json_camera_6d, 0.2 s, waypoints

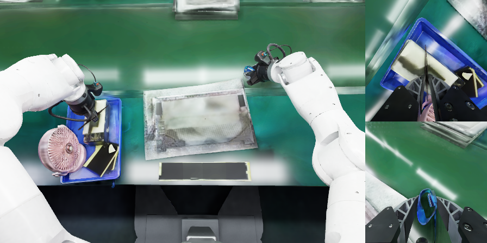R 274 -201 929, -33 -21 92, 75 -65 12, 35. L -330 -18 830, 0 41 91, 67 68 -30, 6. Camera 832, -6 -35 -93
{"right": {"position": [0.274, -0.201, 0.929], "rotation": [-0.573, -0.732, -0.370, 0.752, -0.648, 0.117], "gripper": 0.035}, "left": {"position": [-0.330, -0.018, 0.830], "rotation": [0.741, -0.610, 0.279, 0.671, 0.676, -0.303], "gripper": 0.006}}

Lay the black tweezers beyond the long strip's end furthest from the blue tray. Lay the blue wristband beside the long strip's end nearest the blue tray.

{"right": {"position": [0.275, -0.204, 0.918], "rotation": [-0.572, -0.732, -0.370, 0.752, -0.648, 0.118], "gripper": 0.028}, "left": {"position": [-0.331, -0.022, 0.819], "rotation": [0.742, -0.610, 0.278, 0.671, 0.677, -0.304], "gripper": 0.000}}
